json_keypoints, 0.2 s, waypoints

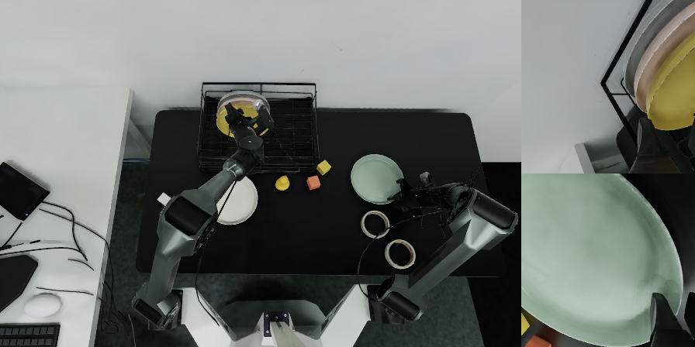R 308 -415 25, 20 37 -91, -84 -41 -35, 15. L 535 105 219, 78 26 -57, -45 -39 -80, 29. Camera 30 40 1094, 34 -1 -94, -3 -100 0
{"right": {"points": [283.6, -459.8, 133.5, 322.1, -407.8, 30.9, 292.9, -422.1, 18.6]}, "left": {"points": [441.3, 74.4, 287.3, 524.3, 95.6, 199.8, 546.3, 114.9, 239.0]}}

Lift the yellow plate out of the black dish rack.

{"right": {"points": [282.8, -460.4, 135.8, 321.5, -407.5, 33.8, 291.4, -422.0, 21.1]}, "left": {"points": [441.2, 74.5, 287.3, 524.2, 95.6, 199.7, 546.3, 115.0, 239.2]}}
